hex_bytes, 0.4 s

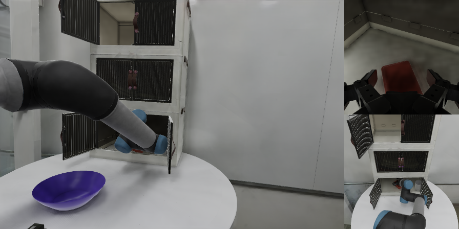R -200 286 1013, -19 63 75, 97 -1 25, 85. Camera 351, 1 11 99, 100 -5 0

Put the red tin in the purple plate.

72B8038F683374C783003
